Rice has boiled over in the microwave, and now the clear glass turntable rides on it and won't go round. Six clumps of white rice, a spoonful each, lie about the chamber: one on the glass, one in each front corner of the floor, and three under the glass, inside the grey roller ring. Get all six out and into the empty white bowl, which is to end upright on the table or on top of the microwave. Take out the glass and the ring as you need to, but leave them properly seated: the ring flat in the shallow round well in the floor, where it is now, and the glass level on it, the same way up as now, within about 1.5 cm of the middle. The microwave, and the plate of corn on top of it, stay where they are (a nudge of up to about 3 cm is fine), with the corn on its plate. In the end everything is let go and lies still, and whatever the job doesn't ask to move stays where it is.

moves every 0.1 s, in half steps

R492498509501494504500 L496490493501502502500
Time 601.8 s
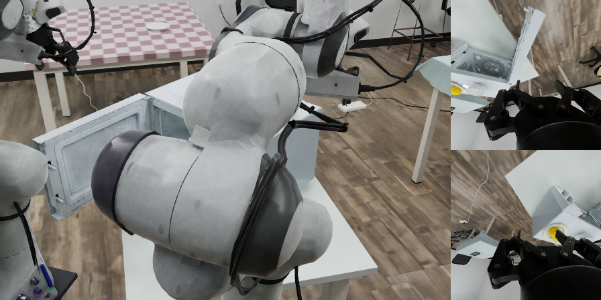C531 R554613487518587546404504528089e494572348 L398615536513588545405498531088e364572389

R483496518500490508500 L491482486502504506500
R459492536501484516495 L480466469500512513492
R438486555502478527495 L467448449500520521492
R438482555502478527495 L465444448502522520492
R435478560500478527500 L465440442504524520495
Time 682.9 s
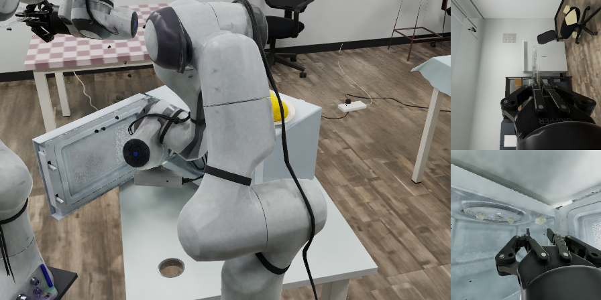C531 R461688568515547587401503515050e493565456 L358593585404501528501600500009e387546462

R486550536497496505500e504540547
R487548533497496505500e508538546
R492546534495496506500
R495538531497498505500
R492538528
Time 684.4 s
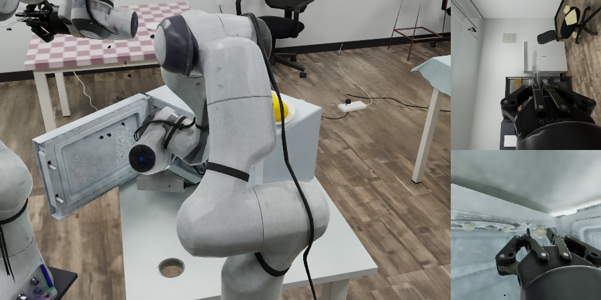C531 R460697574511549587401501512041e496572465 L358593585404501528501600500009e387546462

R499504503501500502460
R501496497500500500468
R505496494500500500481
R505496494500500500481
R505496494500500500481
R503498495
R503498495
R503498495
R503498495
R503498495
R503498495
R503498495
R503498495
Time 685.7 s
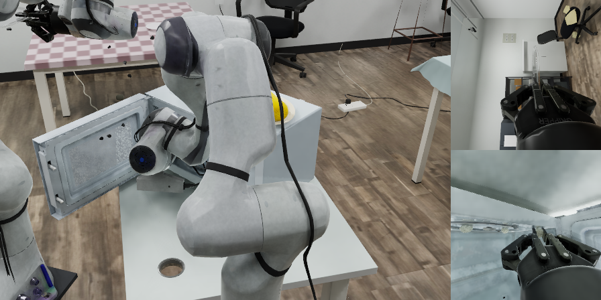C531 R460698574511548587401500512020e496573465 L358593585404501528501600500009e387546462

R503498495
R503498495
R503498495
R501498497
hold
hold
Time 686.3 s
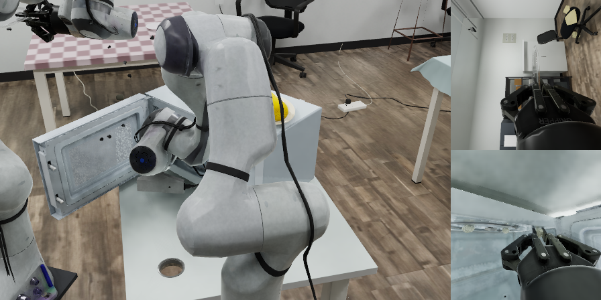C531 R460698573511549587401500512020e496572465 L358593585404501528501600500009e387546462

hold
R499498503
R499498503
R499498503
R499498503
R499498503
R499498503
R499498503
R499498503
R499498503
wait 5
R499492498
R499484496
R496458480502504499490
R495436464502508499490
R490408436496516499490
R488386414491520499490e511416402
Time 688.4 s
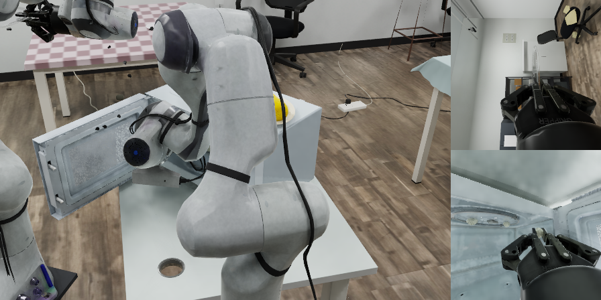C531 R459691572513548587401498516020e496569461 L358593585404501528501600500009e387546462

R487368397489524497490e516408382
R488362388487526498490
R496362386485528498490
R500366385485530498490
R505370394485530500490
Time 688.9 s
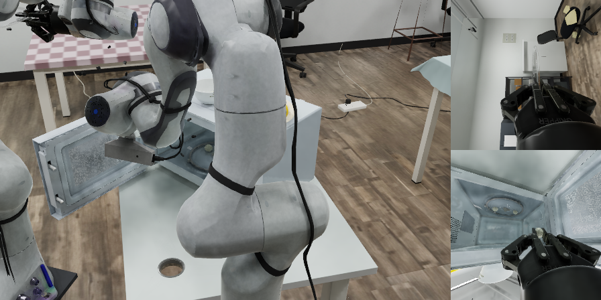C531 R454663554528557577407498536020e498553438 L358593585404501528501600500009e387546462

R509374401485528500490
R531380432484524503490
R550386459482522503490
R579394498481518506490
R598402526481516506490
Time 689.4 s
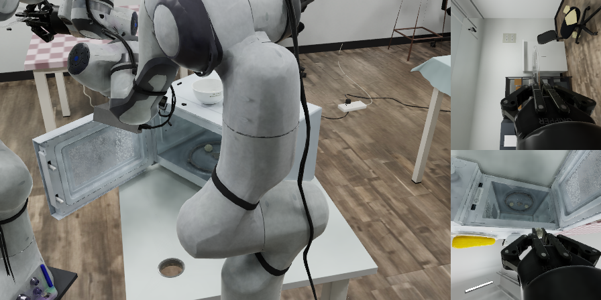C531 R461640545538564566414499550020e503546418 L358593585404501528501600500009e387546462

R611404547482514508490
R609404560480512510490
R602404565481510512490
R596404566481510512490
R580428563481512512490
